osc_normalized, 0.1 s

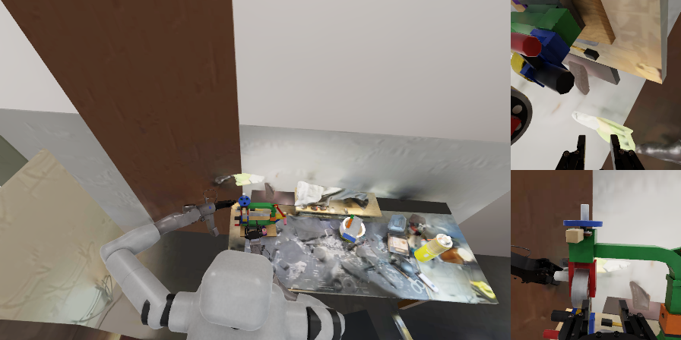R 427 -4 169, 97 21 9, 21 -98 2, 36. L 564 122 138, 63 -60 -50, 33 78 -52, 29. Camera -102 -39 1193, 65 4 -76, 8 -100 2

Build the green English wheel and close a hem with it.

[0.000, 0.000, 0.000, 0.000, 0.000, 0.000, -0.03, 0.010, -0.024, -0.036, 0.066, -0.039, -0.083, 0.02]
